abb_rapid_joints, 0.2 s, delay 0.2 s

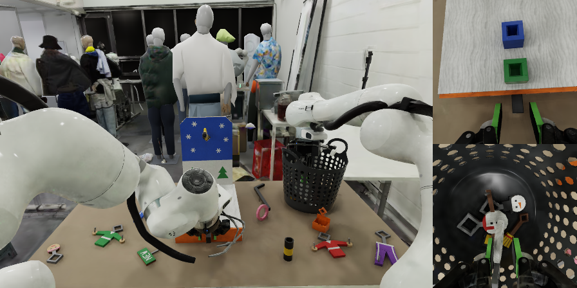R joints -15 37 26 -73 -13 96 132, 670 -360 99, -18 0 -98, -85 51 16, 29. L joints 36 -23 -87 -146 7 163 -61, 385 32 53, 53 2 -85, 3 -100 0, 37. Camera -309 -14 611, 94 1 -34, 1 -100 -2
T_ROB_R: MoveAbsJ [-14.9,37.1,26.4,-73.2,-12.7,95.5,131.6], vmax, fine, tool0;
T_ROB_R: g_MoveTo 29.0;
T_ROB_L: MoveAbsJ [35.7,-23.2,-87.0,-145.6,7.4,163.2,-61.4], vmax, fine, tool0;
T_ROB_L: g_MoveTo 36.9;

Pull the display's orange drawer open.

T_ROB_R: MoveAbsJ [-21.4,17.0,29.3,-89.9,-7.5,109.0,129.4], vmax, fine, tool0;
T_ROB_R: g_MoveTo 29.3;
T_ROB_L: MoveAbsJ [43.1,-23.1,-93.7,-144.7,7.9,165.3,-61.9], vmax, fine, tool0;
T_ROB_L: g_MoveTo 36.3;
